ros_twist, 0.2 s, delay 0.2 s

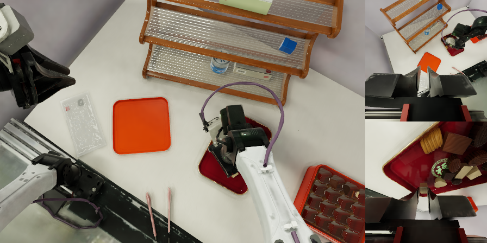R 282 -102 41, -1 -1 -100, 90 -44 0, 21. L 207 283 372, 80 -36 -48, -40 -92 1, 20. Camera 150 -1 762, 24 14 -96, 53 -85 1

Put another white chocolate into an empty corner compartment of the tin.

right_twist: {linear: {x: 0.091, y: -0.197, z: 0.061}, angular: {x: 0.39, y: -0.59, z: -0.72}}
right_gripper: {position: 0.014}
left_twist: {linear: {x: 0.000, y: 0.000, z: 0.000}, angular: {x: 0.00, y: 0.00, z: 0.00}}
left_gripper: {position: 0.020}
